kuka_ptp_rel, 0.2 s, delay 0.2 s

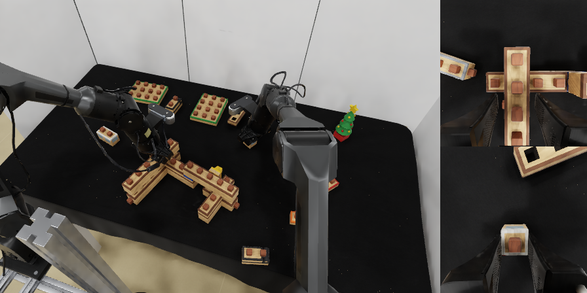R joints 22 140 -109 10 53 -44, 476 -89 34, 14 23 -96, 86 -51 0, 31. L joints -36 98 -52 12 33 -28, 291 133 84, 24 -6 -97, -26 -97 0, 48. Camera -133 -193 736, 60 20 -77, 32 -95 0

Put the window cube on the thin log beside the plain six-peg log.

R: PTP_REL {A1 3.25, A2 -1.73, A3 0.38, A4 -0.41, A5 1.16, A6 2.00}
R: GRIP(0.0)
L: PTP_REL {A1 3.46, A2 -5.21, A3 1.40, A4 -1.44, A5 1.52, A6 2.68}
L: GRIP(47.9)
